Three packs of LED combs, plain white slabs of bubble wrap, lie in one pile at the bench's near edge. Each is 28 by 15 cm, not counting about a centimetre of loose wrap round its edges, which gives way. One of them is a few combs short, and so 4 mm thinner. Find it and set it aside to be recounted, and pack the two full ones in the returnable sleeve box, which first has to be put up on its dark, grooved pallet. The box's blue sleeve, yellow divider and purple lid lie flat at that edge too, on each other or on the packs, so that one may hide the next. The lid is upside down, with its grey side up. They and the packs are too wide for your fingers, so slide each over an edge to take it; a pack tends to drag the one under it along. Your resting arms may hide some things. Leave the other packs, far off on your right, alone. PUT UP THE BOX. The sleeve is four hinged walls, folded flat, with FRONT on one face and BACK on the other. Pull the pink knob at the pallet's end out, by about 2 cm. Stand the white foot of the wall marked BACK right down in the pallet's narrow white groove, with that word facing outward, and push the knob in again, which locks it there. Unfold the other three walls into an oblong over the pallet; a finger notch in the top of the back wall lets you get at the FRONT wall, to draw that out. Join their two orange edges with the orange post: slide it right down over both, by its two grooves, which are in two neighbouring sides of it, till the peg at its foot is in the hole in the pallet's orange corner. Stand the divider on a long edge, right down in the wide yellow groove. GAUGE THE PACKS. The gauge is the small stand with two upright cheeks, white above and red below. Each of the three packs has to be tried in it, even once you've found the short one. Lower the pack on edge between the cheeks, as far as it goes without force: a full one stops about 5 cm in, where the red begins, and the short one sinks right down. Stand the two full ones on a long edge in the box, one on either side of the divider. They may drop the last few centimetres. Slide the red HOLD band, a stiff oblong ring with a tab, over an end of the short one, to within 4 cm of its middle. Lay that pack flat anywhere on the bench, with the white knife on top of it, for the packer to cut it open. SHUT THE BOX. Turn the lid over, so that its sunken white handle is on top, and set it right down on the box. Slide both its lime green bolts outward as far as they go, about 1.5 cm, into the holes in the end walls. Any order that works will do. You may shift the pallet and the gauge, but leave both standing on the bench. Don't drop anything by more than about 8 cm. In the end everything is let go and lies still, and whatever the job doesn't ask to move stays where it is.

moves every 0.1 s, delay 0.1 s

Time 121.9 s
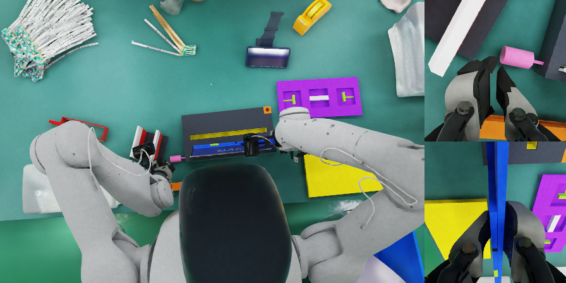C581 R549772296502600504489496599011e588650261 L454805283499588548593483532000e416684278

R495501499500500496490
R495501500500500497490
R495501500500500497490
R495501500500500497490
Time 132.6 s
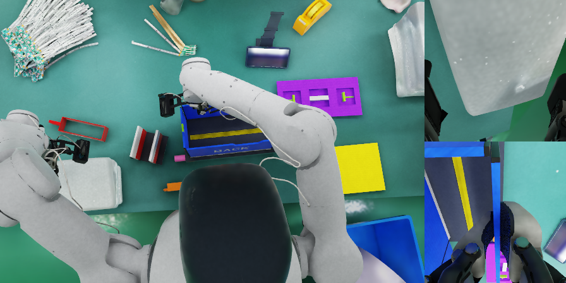C581 R487773325499600500489500599005e545676283 L377773271502595470506470405099e411651256

L499502496
L501502497
L501502497
L501502497
L501501497
L501501498
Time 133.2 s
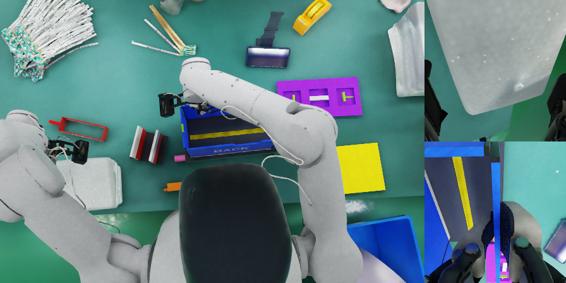C581 R487773325499600500489500599005e546677284 L376773271501595469506469405099e413651258

hold
hold
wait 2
R499500499500500500524 L500515501
R499499499500500500524 L499530502500498500500
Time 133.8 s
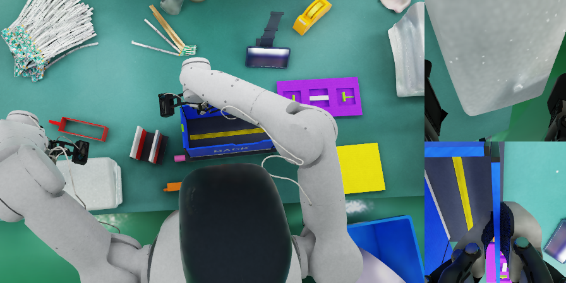C581 R486773325498600499489500599008e546677284 L376774271502595469506469405099e412652259

R502498501501500499518 L498535502
R504498503 L498529500499498500500
R503498503 L499524498e499518512
R505484502 L499513494e502508507
